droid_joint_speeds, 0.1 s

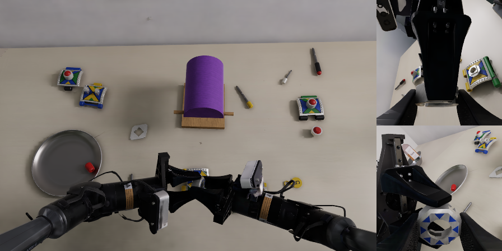R joints 34 81 -16 -36 -53 58, 181 -8 198, 34 92 -20, 65 -39 -65, 40. L joints -34 79 -24 63 -47 12, 183 7 199, 23 -92 -32, -68 9 -73, 40. Camera 10 -1 872, 43 3 -90, 1 -100 -3

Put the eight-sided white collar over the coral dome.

[0.02, -0.03, 0.01, 0.00, 0.01, 0.01, 1.00, 0.00, 0.00, 0.00, 0.00, 0.00, 0.00, 0.40]
